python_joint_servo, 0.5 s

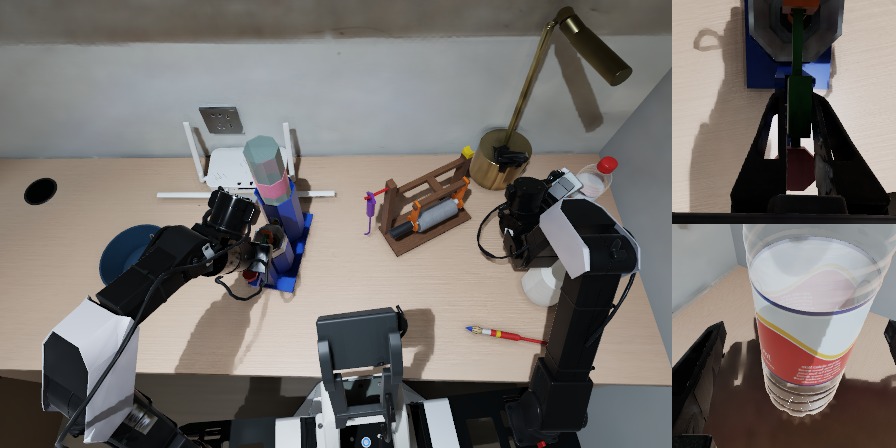R joints -6 118 -40 -64 -61 20, 395 -507 96, 38 -91 -18, -92 -39 0, 86. L joints -31 96 -85 46 10 -12, 320 164 172, 41 -14 -90, -31 -95 1, 11. Camera 1 15 851, 47 -1 -88, -12 -99 -5
right.servo_j([-0.100, 2.056, -0.693, -1.110, -1.057, 0.353])
right.gripper.move(0.086)
left.servo_j([-0.540, 1.680, -1.483, 0.806, 0.172, -0.207])
left.gripper.move(0.011)

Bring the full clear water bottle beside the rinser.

right.servo_j([-0.153, 2.086, -0.719, -1.141, -0.997, 0.322])
left.servo_j([-0.533, 1.709, -1.508, 0.809, 0.168, -0.201])
left.gripper.move(0.000)
